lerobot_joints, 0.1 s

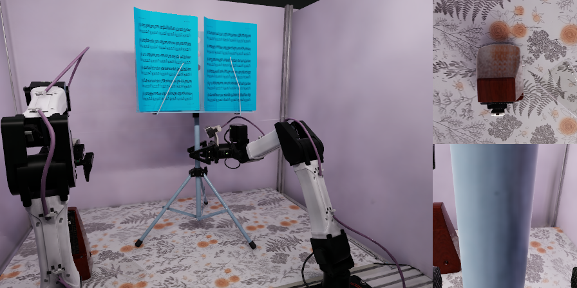R joints 13 114 86 28 -71 -2, 460 -43 305, 12 99 -1, 99 -12 2, 68. L joints 7 90 107 -87 3 8, 318 338 290, 33 -1 -94, -2 -100 0, 93. Camera -486 170 531, 93 -30 -20, -31 -95 0
{"right_j1.pos": 12.8, "right_j2.pos": 114.2, "right_j3.pos": 86.4, "right_j4.pos": 27.7, "right_j5.pos": -71.2, "right_j6.pos": -1.9, "right_grip.pos": 73, "left_j1.pos": 7.5, "left_j2.pos": 90.3, "left_j3.pos": 106.8, "left_j4.pos": -87.1, "left_j5.pos": 2.6, "left_j6.pos": 7.6, "left_grip.pos": 100}

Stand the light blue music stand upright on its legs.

{"right_j1.pos": 13.0, "right_j2.pos": 115.6, "right_j3.pos": 85.1, "right_j4.pos": 25.1, "right_j5.pos": -71.6, "right_j6.pos": -2.0, "right_grip.pos": 81, "left_j1.pos": 7.5, "left_j2.pos": 90.3, "left_j3.pos": 106.8, "left_j4.pos": -87.1, "left_j5.pos": 2.6, "left_j6.pos": 7.6, "left_grip.pos": 100}
